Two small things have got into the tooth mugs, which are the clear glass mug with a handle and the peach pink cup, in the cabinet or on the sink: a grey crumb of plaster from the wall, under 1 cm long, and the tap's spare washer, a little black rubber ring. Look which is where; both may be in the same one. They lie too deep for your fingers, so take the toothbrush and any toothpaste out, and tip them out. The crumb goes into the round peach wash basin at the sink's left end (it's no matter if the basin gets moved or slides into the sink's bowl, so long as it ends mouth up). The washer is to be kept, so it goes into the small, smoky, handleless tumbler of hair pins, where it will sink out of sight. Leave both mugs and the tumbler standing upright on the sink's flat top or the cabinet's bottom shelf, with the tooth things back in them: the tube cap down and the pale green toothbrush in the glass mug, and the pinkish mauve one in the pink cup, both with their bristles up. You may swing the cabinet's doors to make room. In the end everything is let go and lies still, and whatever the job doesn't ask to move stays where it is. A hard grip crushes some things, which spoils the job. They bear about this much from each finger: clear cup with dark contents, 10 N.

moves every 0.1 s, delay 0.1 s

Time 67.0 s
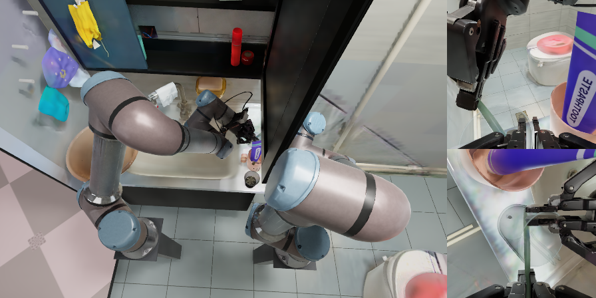C562 R553721395469582548421450536006 L542728379572564475464505407010

R523446516
R529437517
R533432517
R538440508
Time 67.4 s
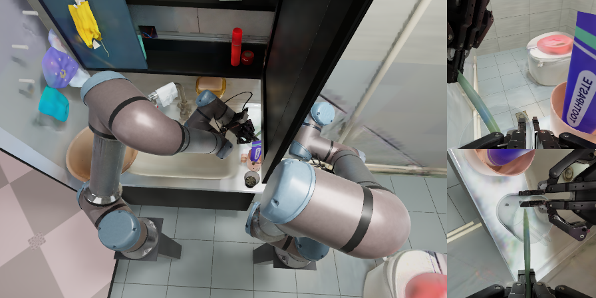C562 R558711398470582548421450536006 L542728379572564475464505407010

R543448499
R544464489
R543477482
R532488484
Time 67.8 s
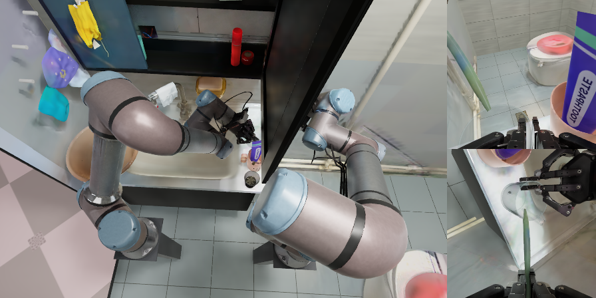C562 R569698398469582548421450535006 L542728379572564475464505407010

R520494488
R511497493
R505499496
R502499498
